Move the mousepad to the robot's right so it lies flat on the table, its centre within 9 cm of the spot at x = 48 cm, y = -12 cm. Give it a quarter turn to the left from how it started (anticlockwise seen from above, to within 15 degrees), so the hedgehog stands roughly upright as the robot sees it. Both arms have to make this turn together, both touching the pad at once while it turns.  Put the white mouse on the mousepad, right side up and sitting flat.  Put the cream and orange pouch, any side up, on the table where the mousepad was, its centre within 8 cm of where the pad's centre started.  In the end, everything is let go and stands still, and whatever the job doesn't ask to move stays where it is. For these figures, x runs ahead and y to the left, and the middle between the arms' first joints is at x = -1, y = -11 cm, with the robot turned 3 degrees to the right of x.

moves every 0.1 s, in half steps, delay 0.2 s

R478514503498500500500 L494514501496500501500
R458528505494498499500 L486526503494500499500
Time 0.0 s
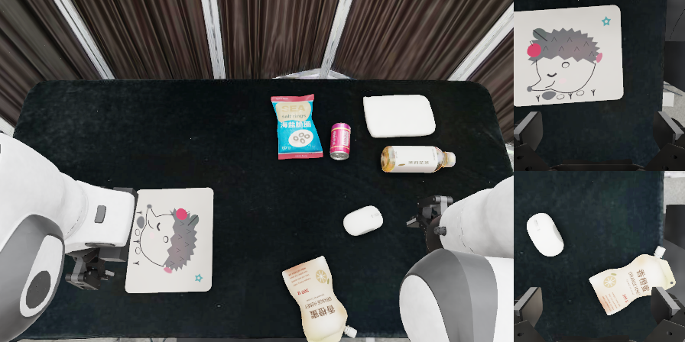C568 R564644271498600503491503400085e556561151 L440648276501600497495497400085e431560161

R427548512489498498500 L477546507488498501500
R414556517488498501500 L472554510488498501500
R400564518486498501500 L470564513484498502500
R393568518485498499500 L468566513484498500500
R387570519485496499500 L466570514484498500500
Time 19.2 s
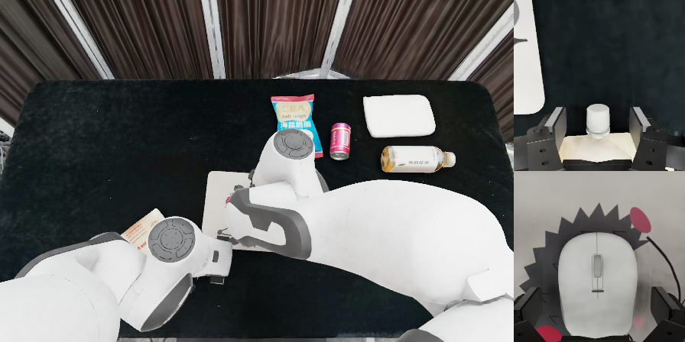C568 R502713310484599494534500406085e548570237 L463712275495600501488500401050e441556216

R501436494 L499436496
R501446496 L501446494
R501454496 L501454496
R501472496 L501472496
R501484496 L500484498
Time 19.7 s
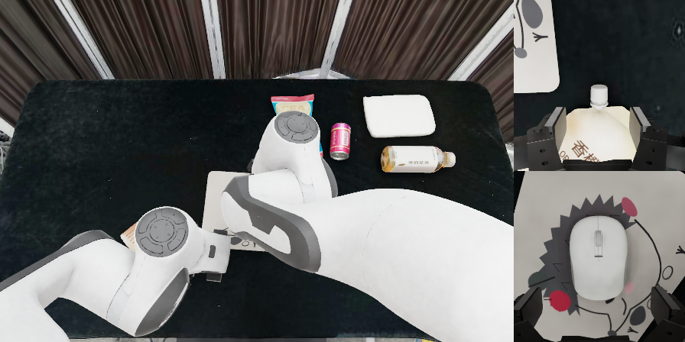C568 R502699310484599494534500406085e549565230 L463698275495600501488500401050e436553202

R501494496 L500494498
R499498496
R499498496
hold
hold
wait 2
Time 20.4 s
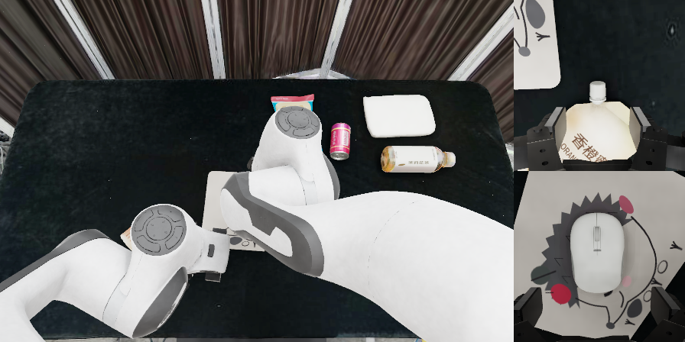C568 R502696309484599494534500406085e549563227 L463695275495600501488500401050e434552198

hold
hold
hold
hold
hold
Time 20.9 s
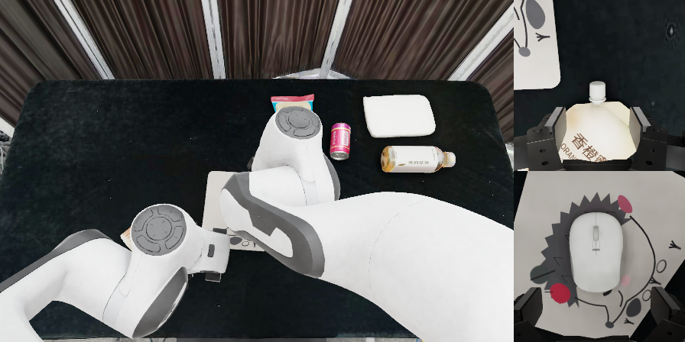C568 R502696309484598494534500406085e549563227 L463695275495600501488500401050e434552197

hold
hold
hold
hold
hold
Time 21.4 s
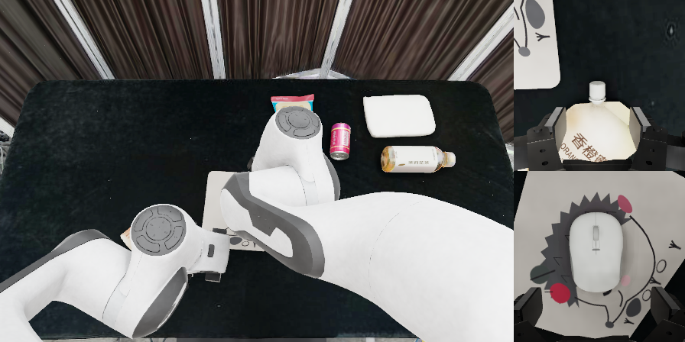C568 R502696309484598494534500406085e549563227 L463695275495600501488500401050e434552197

hold
hold
hold
hold
hold
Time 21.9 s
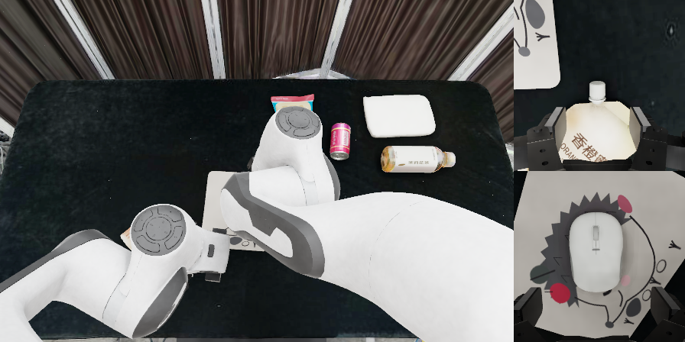C568 R502696309484598494534500406085e549563227 L463695275495600501488500401050e434552197

done
